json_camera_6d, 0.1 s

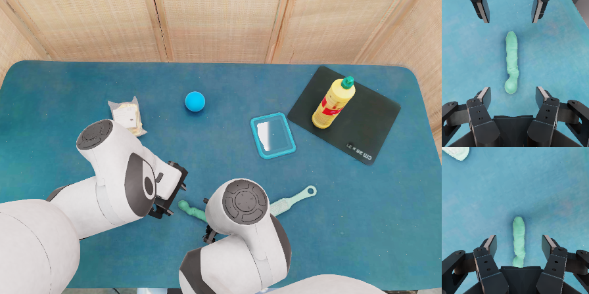R -11 180 755, -14 30 94, -43 84 -33, 61. L -119 135 773, 29 48 83, -43 84 -33, 61. Camera 857, 2 -36 -93
{"right": {"position": [-0.011, 0.180, 0.755], "rotation": [0.889, 0.457, -0.011, -0.434, 0.837, -0.333], "gripper": 0.061}, "left": {"position": [-0.119, 0.135, 0.773], "rotation": [0.854, 0.264, -0.448, -0.434, 0.836, -0.335], "gripper": 0.061}}

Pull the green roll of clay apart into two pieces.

{"right": {"position": [-0.013, 0.181, 0.760], "rotation": [0.889, 0.457, -0.012, -0.435, 0.837, -0.334], "gripper": 0.061}, "left": {"position": [-0.118, 0.135, 0.777], "rotation": [0.852, 0.267, -0.451, -0.437, 0.837, -0.330], "gripper": 0.061}}
